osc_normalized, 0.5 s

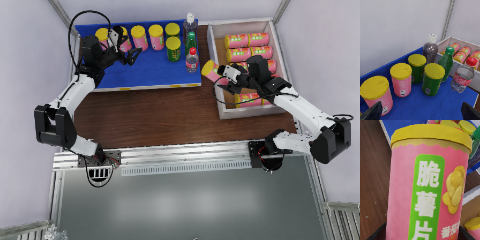R 280 -181 198, 50 63 -59, 87 -41 29, 70. L 426 191 274, 63 -75 -22, -75 -65 8, 92. Camera -181 21 1031, 32 -1 -95, -6 -100 -1

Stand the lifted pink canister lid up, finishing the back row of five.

[-0.168, 0.588, 0.152, 0.757, -0.002, 0.119, -0.28, -0.605, -0.619, 0.285, 0.015, 0.153, -0.511, -1.00]
